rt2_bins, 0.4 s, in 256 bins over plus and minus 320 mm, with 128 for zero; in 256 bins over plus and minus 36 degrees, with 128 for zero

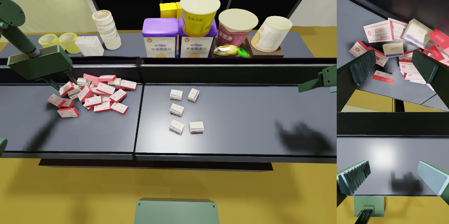R 624 -408 191, 37 0 -93, -1 -100 0, 86. L 727 485 80, -1 1 -100, 41 -91 -1, 67. Base. Head 14 41. Camera 365 32 520, 46 3 -89, 2 -100 -2

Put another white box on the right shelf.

0 128 128 128 128 128 128 0 128 128 124 128 128 128 61 128 128 128 128 128
